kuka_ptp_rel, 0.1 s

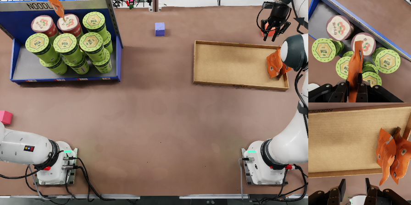R joints 7 46 -22 -64 12 72 -6, 579 -589 189, -57 5 -82, -13 -99 3, 41. L joints -9 6 -3 -74 1 80 -48, 556 425 519, 0 1 -100, 59 -81 -1, 15. Camera -91 13 1034, 35 1 -94, 0 -100 -1

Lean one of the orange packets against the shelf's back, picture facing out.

R: PTP_REL {A1 -1.61, A2 1.74, A3 -0.09, A4 2.63, A5 -0.16, A6 -0.72, A7 -1.05}
R: GRIP(40.0)
L: PTP_REL {A1 1.22, A2 -0.45, A3 1.33, A4 -0.73, A5 -0.23, A6 0.59, A7 8.43}
L: GRIP(0.0)
